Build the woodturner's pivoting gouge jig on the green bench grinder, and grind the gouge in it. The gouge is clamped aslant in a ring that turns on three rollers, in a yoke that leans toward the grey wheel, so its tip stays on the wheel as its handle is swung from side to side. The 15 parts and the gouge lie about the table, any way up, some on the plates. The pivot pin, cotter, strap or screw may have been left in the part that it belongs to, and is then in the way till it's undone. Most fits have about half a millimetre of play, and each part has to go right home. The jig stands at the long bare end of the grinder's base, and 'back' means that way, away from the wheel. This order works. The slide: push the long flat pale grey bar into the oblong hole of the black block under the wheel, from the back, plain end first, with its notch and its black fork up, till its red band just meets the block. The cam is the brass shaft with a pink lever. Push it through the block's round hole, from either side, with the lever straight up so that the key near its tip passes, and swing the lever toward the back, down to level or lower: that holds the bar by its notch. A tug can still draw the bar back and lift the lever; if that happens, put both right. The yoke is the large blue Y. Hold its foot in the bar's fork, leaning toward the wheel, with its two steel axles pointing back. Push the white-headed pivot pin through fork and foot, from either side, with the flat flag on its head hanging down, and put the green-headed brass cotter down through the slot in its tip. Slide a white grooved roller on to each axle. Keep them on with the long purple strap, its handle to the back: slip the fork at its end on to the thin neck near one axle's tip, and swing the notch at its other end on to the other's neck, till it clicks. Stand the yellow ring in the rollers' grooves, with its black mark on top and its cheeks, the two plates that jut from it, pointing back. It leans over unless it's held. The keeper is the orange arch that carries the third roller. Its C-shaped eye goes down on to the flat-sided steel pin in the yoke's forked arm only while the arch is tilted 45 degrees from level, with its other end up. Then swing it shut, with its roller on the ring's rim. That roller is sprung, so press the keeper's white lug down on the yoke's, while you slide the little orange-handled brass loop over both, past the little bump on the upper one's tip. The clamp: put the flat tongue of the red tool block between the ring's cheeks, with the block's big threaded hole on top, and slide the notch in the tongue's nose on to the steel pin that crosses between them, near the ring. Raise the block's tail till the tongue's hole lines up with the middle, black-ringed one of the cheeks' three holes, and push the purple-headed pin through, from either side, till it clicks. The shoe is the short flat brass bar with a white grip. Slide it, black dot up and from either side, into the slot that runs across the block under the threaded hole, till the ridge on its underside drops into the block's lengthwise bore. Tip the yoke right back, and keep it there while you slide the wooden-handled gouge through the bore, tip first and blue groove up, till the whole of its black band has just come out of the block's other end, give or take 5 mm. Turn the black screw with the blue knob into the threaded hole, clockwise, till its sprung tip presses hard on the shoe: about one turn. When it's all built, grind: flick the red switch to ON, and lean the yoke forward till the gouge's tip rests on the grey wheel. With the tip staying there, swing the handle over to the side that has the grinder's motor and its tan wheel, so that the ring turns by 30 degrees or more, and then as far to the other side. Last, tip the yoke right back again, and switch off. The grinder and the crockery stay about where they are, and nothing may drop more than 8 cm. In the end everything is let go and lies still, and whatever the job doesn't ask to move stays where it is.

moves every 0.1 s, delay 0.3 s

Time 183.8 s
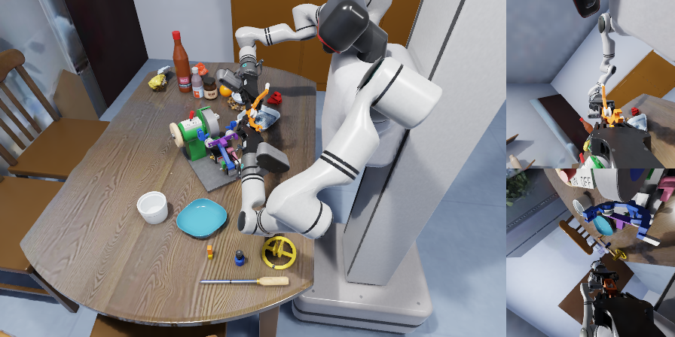C545 R498636445505518402571569517024e543606525 L495639440495482598570569516024e522613334

hold
L500500500500500500514
L500500500500500500508
L500500500500500500506
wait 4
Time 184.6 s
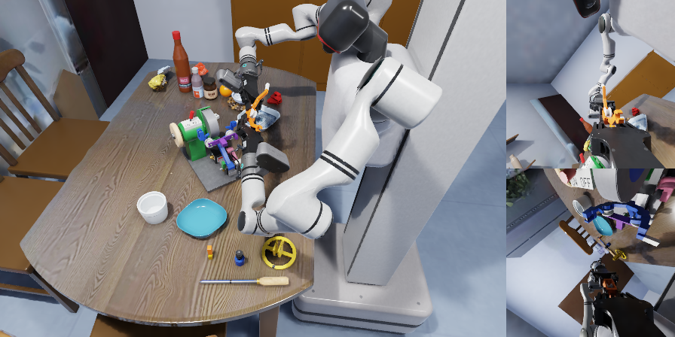C545 R498636445505518402571568517024e543606525 L495639440495482598570569516031e522612333

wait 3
L501502492499500500500
L502503484497500499500
L504502486492499498500
L504500492487499497500
L501501495491499498500
L497503496496499499500
L499502499
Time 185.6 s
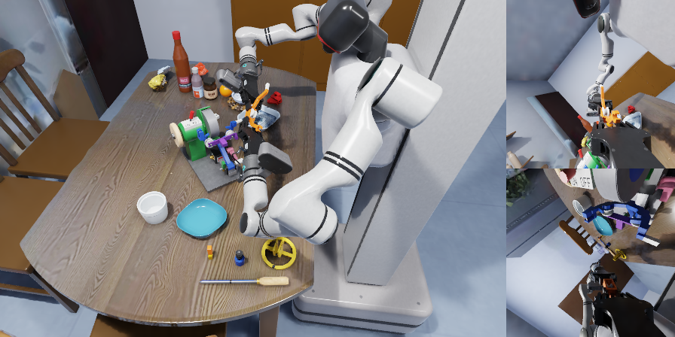C545 R498636445505518402571569517024e543606525 L497639436494493600572569509031e522607328

hold
hold
R501497509
R502494518499499500490
